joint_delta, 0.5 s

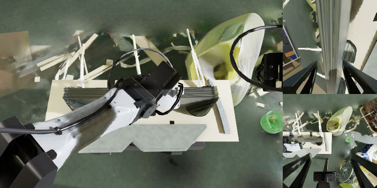R joints -12 78 99 -83 -5 -12, 282 -293 310, 48 -1 -88, 2 -100 2, 98. L joints -45 107 74 -34 -21 50, 341 -13 81, 52 -1 -85, -85 2 -52, 63. Camera 53 2 712, 41 -1 -91, -1 -100 1

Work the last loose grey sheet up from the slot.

L500508486517485501499
